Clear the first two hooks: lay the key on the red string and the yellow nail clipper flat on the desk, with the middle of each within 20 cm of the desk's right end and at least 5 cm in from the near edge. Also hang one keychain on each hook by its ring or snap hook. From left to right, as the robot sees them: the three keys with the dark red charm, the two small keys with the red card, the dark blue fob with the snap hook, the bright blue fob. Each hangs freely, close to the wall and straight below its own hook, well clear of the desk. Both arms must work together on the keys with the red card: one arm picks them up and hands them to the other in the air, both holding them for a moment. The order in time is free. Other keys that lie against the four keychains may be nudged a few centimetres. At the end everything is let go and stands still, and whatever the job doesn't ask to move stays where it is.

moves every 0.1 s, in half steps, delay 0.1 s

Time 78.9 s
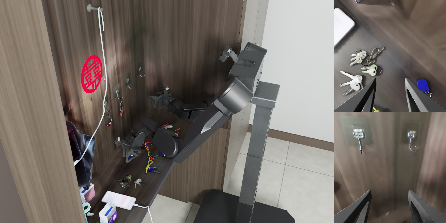C534 R483769690426500567567501574056e586777679 L449814602457588483461499592045e509758557

R511502511
R511502511
R508502510
R504500505
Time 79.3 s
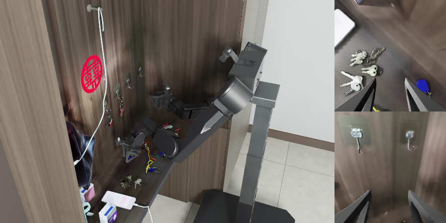C534 R484770691426499567567501574056e587777679 L449814602456588482461499592045e509758557

hold
hold
L500504511e502502514
L495510539499498503500e504506546
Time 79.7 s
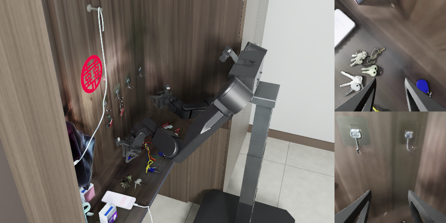C534 R484770692426499567567501574056e587777680 L449814602456588482461499592045e510758558

L496522580e509510589
L508528618e516508621
L515526626e517500629
L517518603501498497500e515490609
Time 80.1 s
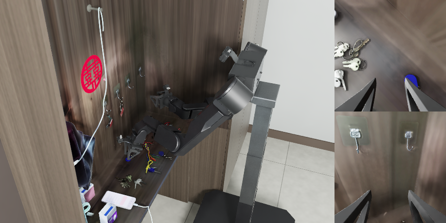C534 R484770692426499567567501574056e587777680 L450820616456588482461500592045e513760572

L515514563500498496500e510488572
L505506524e501492530
L493496503
L485490495
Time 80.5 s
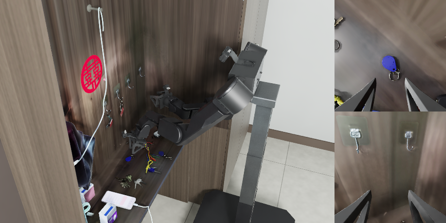C534 R484770692426499567567501574056e587777680 L455824629458589483462500592045e516760586

L484486498
L485486500
L485486500
L488490498
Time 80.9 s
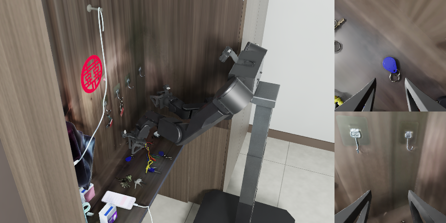C534 R484770692426499567567501574056e587777680 L454823629458589482462500592045e515759586

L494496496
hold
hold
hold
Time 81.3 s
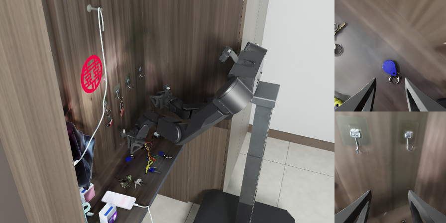C534 R484770692426499567567501574056e587777680 L453822629457589482461500592045e514758585

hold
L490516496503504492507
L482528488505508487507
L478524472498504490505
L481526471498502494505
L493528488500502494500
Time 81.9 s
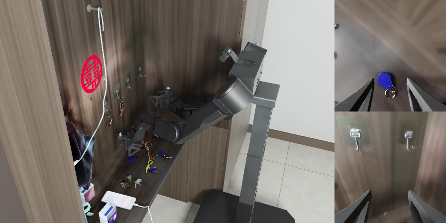C534 R484770692426499567567501574056e587777680 L449827627462592487466499594052e512757584

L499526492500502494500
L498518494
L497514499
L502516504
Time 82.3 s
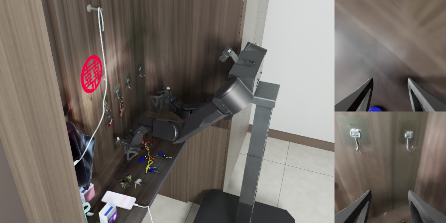C534 R484770692426499567567501574056e587777680 L448831624464592487466500594054e511755585

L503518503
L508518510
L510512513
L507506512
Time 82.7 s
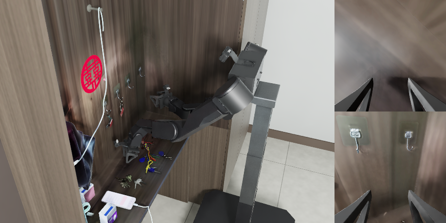C534 R484770692426499567567501574056e587777680 L447834623464592486466500594054e510755586

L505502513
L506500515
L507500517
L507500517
